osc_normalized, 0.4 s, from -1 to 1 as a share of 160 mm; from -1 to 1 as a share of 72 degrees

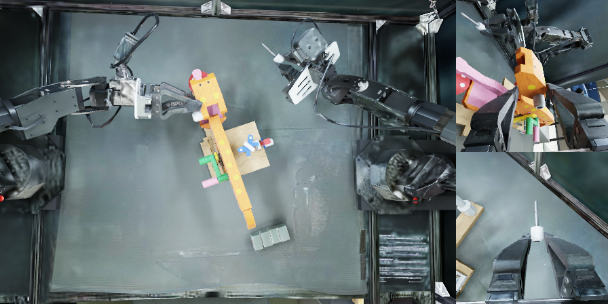R 263 -157 118, 50 56 -66, 75 -66 0, 16. L 138 38 233, 4 -99 -14, -41 -14 90, 39. Camera 10 10 846, 5 -6 -100, 1 -100 6

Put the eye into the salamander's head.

[-0.163, 0.096, 0.113, 0.012, -0.039, 0.228, 1.00, 0.000, 0.000, 0.000, 0.000, 0.000, 0.000, 1.00]
